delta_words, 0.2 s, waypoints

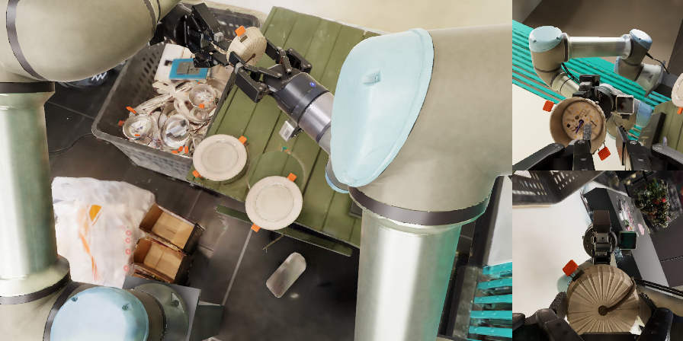R -64 534 442, -66 -3 75, -68 -40 -62, 77. L -112 570 467, 72 -14 -69, -18 91 -37, 28. Camera 765, -9 93 36, 100 9 0

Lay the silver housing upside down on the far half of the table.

R right 19 down 6 near 4 tipnear 4 tipright 4 close 40 L left 27 down 15 away 6 tipaway 3 tipleft 7 open 1
